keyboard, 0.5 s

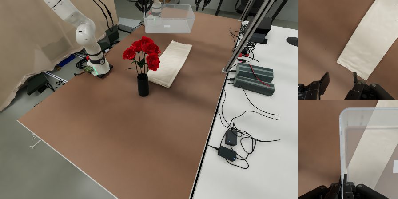R -36 366 1008, 6 100 -1, 100 -6 -3, 3. L 414 406 1215, -6 100 -2, -99 -7 -13, 50. Camera 779, -2 81 58, 100 2 0

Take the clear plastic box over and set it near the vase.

R> a47 r102 s89 e6 x3
